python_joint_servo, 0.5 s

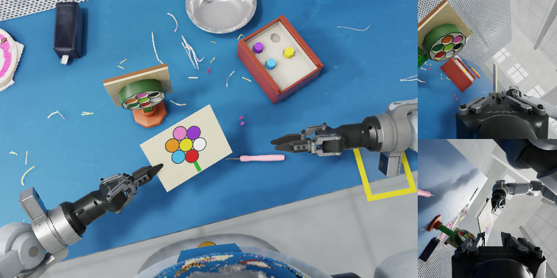R joints -74 30 5 90 -112 25 78, 283 -161 172, 1 100 2, -56 -1 83, 30. L joints 93 -21 4 -111 -85 -12 41, 273 74 173, 42 -91 -1, -58 -28 77, 3. Camera 80 2 1021, 27 -4 -96, -13 -99 0
right.servo_j([-1.294, 0.521, 0.088, 1.567, -1.952, 0.440, 1.354])
right.gripper.move(0.030)
left.servo_j([1.622, -0.364, 0.066, -1.946, -1.487, -0.211, 0.724])
left.gripper.move(0.003)

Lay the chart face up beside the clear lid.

right.servo_j([-1.230, 0.492, 0.016, 1.573, -1.946, 0.426, 1.354])
left.servo_j([1.330, -0.487, 0.130, -1.826, -1.417, 0.183, 0.868])
left.gripper.move(0.000)
